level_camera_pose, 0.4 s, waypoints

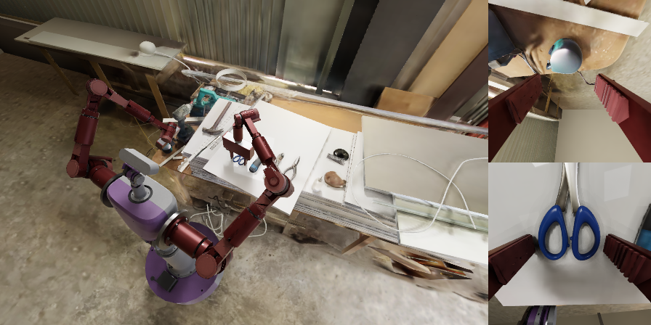R -29 986 697, 0 100 0, 84 0 -54, 80. L -512 1130 931, -42 86 30, -52 4 -85, 61. Camera 1241, 0 82 57, 100 0 0
R493746424500600500584500446080 L372782483458586530448504415061

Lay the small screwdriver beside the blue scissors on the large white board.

R490736425499600502592502461079 L380785475478597511486508401062
